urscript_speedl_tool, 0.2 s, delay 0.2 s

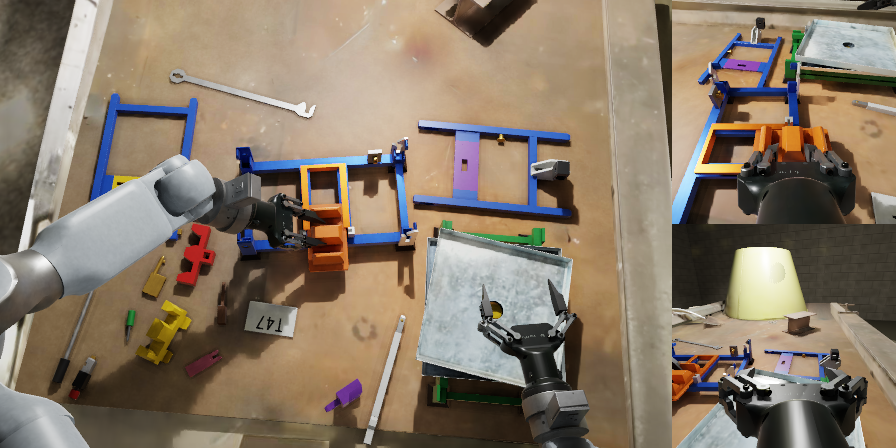R 284 986 240, -8 26 96, 100 1 8, 102. L -26 1095 358, 71 71 2, 5 -2 -100, 39. Camera 1149, 0 95 32, 100 0 0

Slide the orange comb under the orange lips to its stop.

speedl(in_tool([0.000, 0.000, 0.000, 0.00, 0.00, 0.00]), a=5) # right
rq_move(0) # right
speedl(in_tool([0.002, -0.080, 0.002, 0.00, 0.00, 0.00]), a=5) # left
rq_move(158) # left
